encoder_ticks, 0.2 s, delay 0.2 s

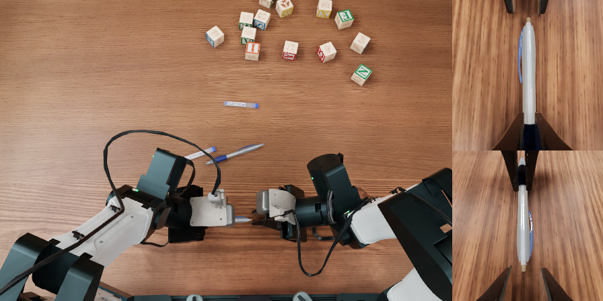R joints 28 102 18 30 -48 -45, 180 -17 14, 0 83 -56, 100 -2 -3, 22. L joints -24 84 26 -16 31 62, 178 80 17, 0 -57 -82, -100 -2 1, 10. Camera 30 54 898, 32 -1 -95, -1 -100 0
2368,3209,2253,2388,1498,1540,22,1771,3005,2342,1860,2400,2751,10

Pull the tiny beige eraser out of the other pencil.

2386,3213,2251,2411,1507,1561,22,1771,3005,2342,1860,2400,2751,8
